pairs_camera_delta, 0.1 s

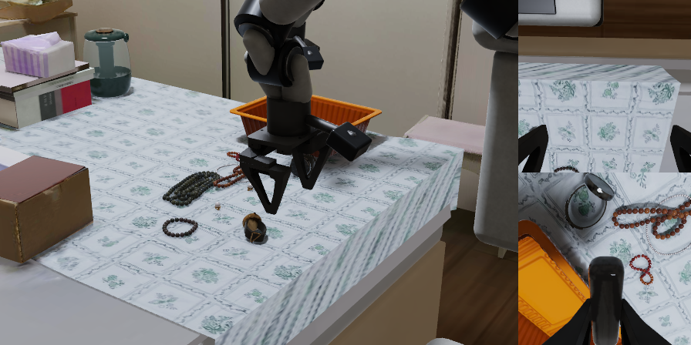R 53 -161 1552, -5 90 43, -93 12 -36, 20. L 41 27 1066, 3 92 39, -56 33 -76, 89. Camera 616, 0 -92 -39

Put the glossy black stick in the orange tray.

R: position x=+25 y=+3 z=+36 rotation rx=+0.5 ry=+3.7 rz=+1.7 grip=-20 | L: position x=+0 y=+0 z=+0 grip=-1
